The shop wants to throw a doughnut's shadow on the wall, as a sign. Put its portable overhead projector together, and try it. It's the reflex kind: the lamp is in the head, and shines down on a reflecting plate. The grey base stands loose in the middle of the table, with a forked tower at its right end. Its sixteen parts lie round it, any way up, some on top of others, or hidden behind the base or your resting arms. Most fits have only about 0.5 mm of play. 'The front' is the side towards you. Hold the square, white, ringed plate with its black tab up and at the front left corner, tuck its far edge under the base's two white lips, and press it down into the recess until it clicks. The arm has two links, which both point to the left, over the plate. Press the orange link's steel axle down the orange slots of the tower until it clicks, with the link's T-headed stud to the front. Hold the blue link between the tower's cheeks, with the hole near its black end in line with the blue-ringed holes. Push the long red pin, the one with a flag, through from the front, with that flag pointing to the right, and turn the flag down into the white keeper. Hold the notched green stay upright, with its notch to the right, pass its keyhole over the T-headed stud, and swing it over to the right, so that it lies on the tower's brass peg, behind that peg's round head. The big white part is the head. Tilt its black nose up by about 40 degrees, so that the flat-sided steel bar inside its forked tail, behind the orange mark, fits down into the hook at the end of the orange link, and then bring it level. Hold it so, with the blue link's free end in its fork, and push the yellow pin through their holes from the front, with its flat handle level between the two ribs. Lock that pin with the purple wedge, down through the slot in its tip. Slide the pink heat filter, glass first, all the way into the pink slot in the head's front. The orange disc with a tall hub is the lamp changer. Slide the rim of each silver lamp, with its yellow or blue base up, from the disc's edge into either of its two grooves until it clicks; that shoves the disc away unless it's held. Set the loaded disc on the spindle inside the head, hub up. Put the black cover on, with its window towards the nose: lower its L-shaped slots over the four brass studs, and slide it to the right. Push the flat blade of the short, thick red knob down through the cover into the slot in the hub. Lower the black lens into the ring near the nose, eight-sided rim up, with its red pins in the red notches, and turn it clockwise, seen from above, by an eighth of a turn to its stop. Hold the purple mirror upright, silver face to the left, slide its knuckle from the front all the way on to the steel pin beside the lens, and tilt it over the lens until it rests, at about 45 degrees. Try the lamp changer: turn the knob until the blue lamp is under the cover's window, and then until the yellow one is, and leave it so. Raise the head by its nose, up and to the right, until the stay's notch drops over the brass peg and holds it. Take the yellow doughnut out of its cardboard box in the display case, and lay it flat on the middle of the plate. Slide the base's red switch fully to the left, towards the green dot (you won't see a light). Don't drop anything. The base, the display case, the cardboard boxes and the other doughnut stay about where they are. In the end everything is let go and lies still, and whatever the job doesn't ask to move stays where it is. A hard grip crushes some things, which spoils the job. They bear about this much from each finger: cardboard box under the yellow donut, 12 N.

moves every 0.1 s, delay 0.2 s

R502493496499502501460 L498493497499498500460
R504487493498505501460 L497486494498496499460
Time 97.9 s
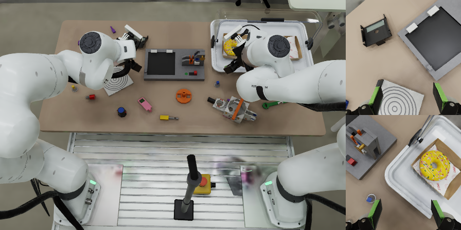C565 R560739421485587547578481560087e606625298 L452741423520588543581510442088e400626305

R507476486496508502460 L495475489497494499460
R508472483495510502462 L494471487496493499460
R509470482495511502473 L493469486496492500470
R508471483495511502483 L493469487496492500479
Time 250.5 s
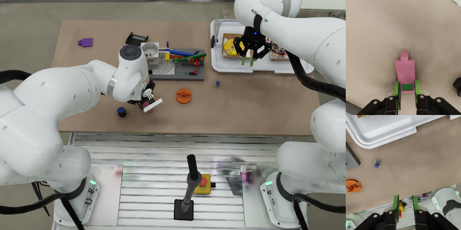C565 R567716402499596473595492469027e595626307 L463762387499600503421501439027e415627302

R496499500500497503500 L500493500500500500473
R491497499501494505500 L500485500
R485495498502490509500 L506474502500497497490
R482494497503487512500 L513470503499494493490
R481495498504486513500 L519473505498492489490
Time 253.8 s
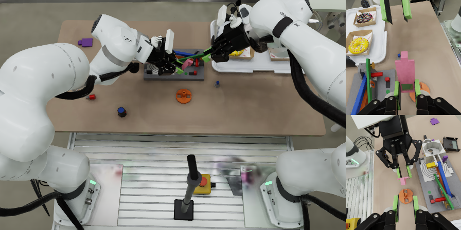C565 R525702401427568502515514598027e601626287 L505721401577564495493502400027e409626308

R497499499508495505500
hold
hold
hold
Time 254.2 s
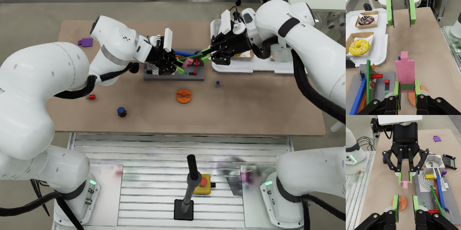C565 R523702400421561504505500600027e603626287 L506721401579561495494499400027e409626309

hold
hold
R492507500
R485512501
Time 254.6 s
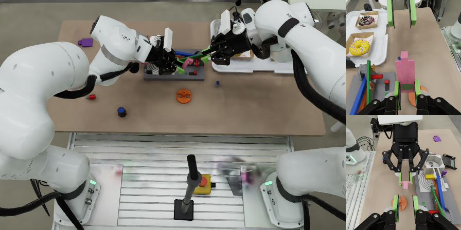C565 R523702400421561504505500600027e602626287 L506721401579561495494499400027e409626309

R482516501
R490509502
R494504502500501501500
R493504501
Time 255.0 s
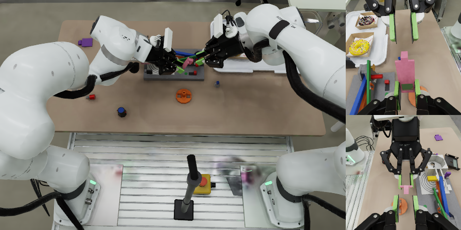C565 R518706400421561504505501600027e602626290 L506721401579561495494499400027e409626309

R491507500
R492507501
R494505502
R494504501
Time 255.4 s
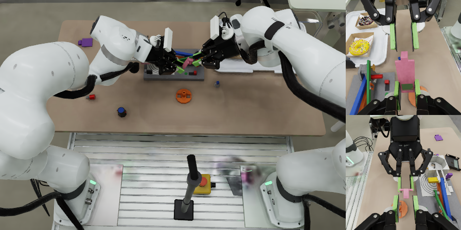C565 R515709401421561504506501600027e601626292 L506721401579561495494499400027e409626309

R493505501
R494504501
R496503501
hold
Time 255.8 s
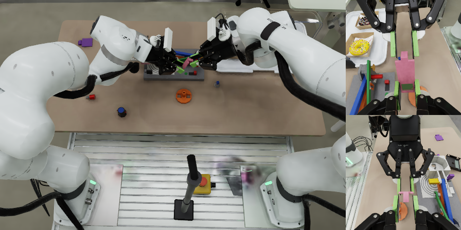C565 R513710401421561504506501600027e601626293 L506721401579561495494499400027e409626309

hold
hold
R500500501500500501472
R500500501500500500472
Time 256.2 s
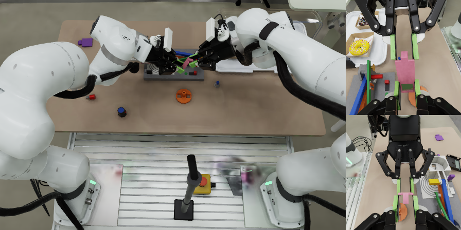C565 R513710401421561504506501600027e601626294 L506721401579561495494499400027e409626309

R500500500500500500476
R501500500500500500486
R501500500500500500490
R501500500500500500490
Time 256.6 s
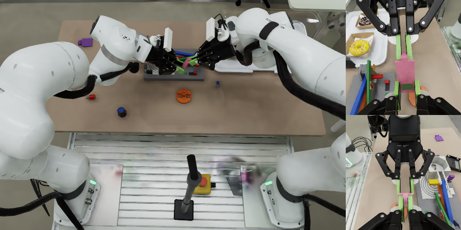C565 R512710401421561505506501600010e601626294 L506721401579561495494499400027e409626309

R501500500500500500490 L500500500500500500514
L500500500500500500514
L500500500500500500514
L499500500500500500508
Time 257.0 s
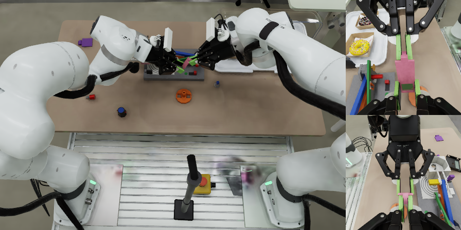C565 R513710401421561505506501600010e601626294 L506721401579561495494499400030e409626309

hold
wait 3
R504496499501499500490 L494495500
R508493499502499499490 L487491500
R498499498508498496490 L478484500
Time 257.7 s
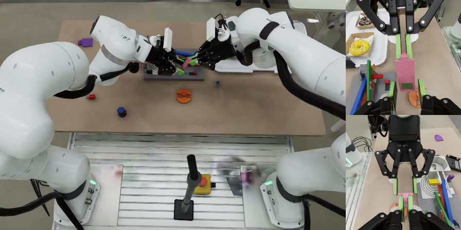C565 R513710401421561505506500600010e601626293 L505720401579560495494499400041e409626308

R485509497514497493490 L473482499
R476516497517496491490 L471483500499499502500
R478515499516496492490 L469487500497498504500
R481513501516495492490 L469491500496497506500
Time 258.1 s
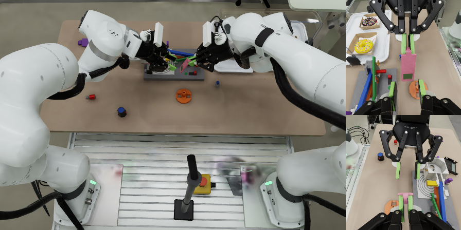C565 R509712400426567512500482598010e600626291 L495713402579561495495499400041e406626302

R479514501516495491490 L468493500496497506500
R478513499516495491490 L469496499497497506500
R479513500515495491490 L469497499497497506500
R480514501515495490490 L469498499496497506500
